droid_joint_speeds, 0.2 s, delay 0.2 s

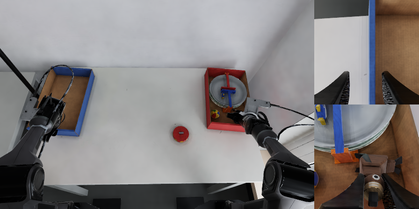R joints -15 98 -48 0 10 -1, 382 -389 60, 56 -12 -82, -21 -98 -1, 23. L joints 3 91 -60 26 59 -97, 295 394 99, 3 40 -92, 100 -4 1, 40. Camera -3 1 850, 48 -3 -87, 1 -100 3

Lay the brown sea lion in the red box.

[0.00, 0.01, 0.01, -0.02, -0.03, 0.00, 0.61, 0.00, 0.00, 0.00, 0.00, 0.00, 0.00, 0.57]
